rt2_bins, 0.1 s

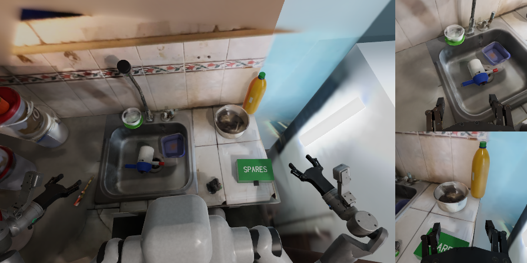R 256 -443 481, 90 33 -28, 34 -94 1, 72. L 262 442 469, 76 -29 -59, -36 -93 -1, 72. Camera 42 -45 1238, 45 -2 -89, -8 -100 -2

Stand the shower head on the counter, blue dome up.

0 128 128 128 128 128 128 0 129 128 127 126 128 128 0
